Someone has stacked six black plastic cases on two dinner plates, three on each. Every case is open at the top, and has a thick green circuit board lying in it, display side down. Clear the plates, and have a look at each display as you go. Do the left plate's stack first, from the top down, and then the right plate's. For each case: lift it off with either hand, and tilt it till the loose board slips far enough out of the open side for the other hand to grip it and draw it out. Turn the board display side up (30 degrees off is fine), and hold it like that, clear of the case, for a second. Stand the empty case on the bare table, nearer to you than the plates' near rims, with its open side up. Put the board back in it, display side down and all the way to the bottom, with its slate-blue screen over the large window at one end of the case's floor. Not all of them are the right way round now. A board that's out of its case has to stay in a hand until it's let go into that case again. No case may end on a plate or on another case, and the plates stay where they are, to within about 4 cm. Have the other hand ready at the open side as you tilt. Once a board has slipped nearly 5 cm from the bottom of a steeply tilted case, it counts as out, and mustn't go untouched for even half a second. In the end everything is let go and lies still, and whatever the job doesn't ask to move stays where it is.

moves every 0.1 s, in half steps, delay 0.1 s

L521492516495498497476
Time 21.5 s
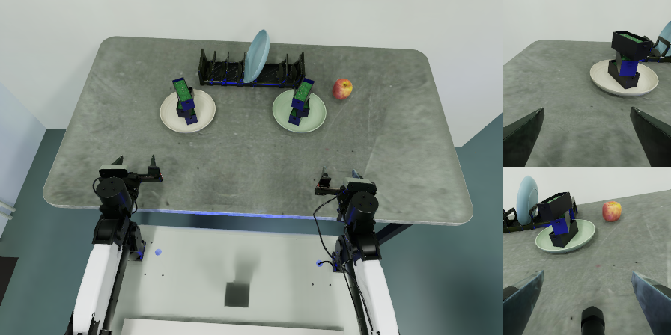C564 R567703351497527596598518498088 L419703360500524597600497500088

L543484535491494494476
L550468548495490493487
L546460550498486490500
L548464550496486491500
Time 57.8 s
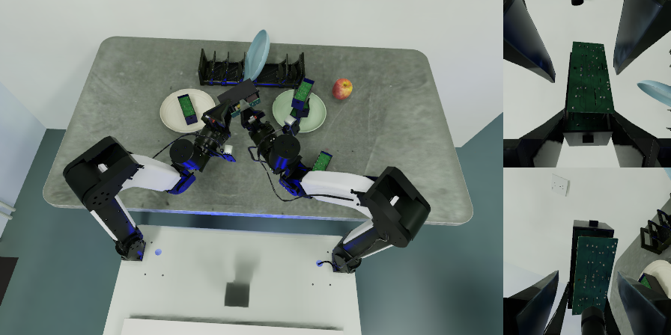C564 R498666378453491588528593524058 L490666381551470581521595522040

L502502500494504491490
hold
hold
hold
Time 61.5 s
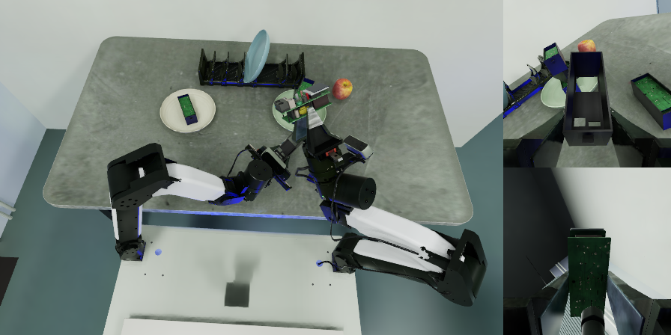C564 R526613335463421549474559576035 L528702364556529577570533437040

R541462435529494513490 L522558486461484487490
R541466435529494513490 L520560486461482489490
R541470437527494511490 L514562489464480491490
R536474440524494510490 L508558490468478492490
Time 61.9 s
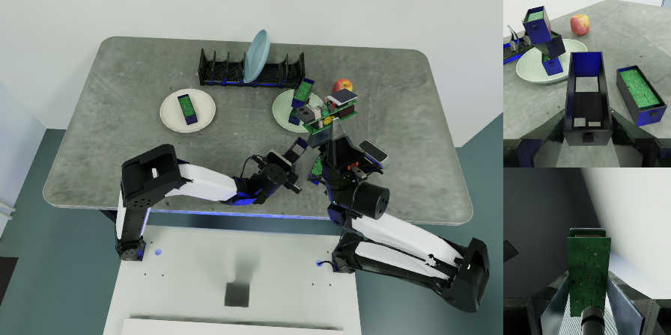C564 R534606324470411534467544584035 L532711361552542574578511439040

R524484457520496507490 L503542493477484494490
R508494476511498502490 L501540494487490498490
R500500490 L501540496496496501490
R497502494 L501540496
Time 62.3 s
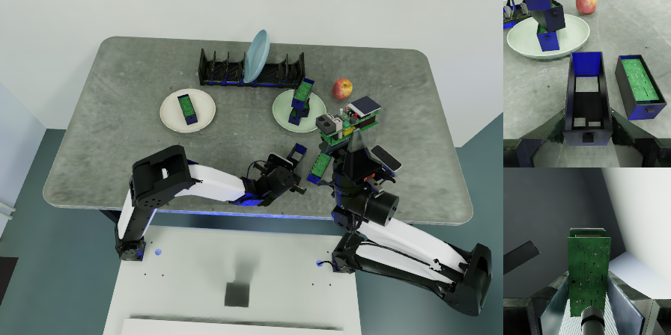C564 R539602318475407525464534587035 L534719360548549573584500445040

R497502494 L502528498500500502490
R497502494 L500524498
R497502496 L498524498498498502490
R497502496 L498524498
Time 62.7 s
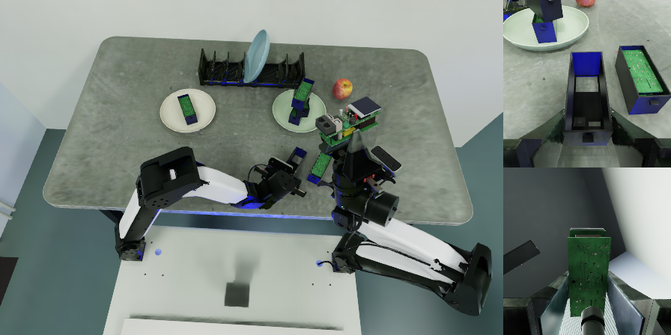C564 R539602318474407525464533587035 L534723360548549573584499446040

L498518498
L498516498
L498516498
L498520498
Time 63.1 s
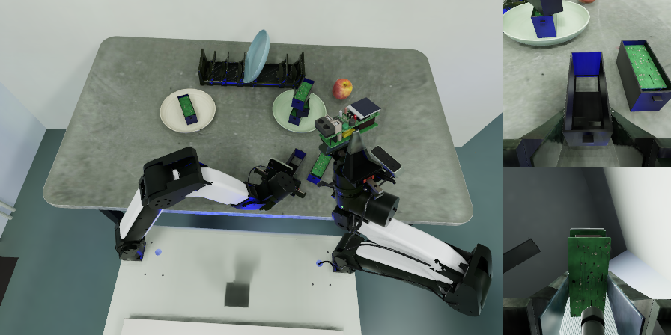C564 R539603317474407524464533587035 L534725360547550573584498446040

L498520498
L496516499
L496510499
L496508499
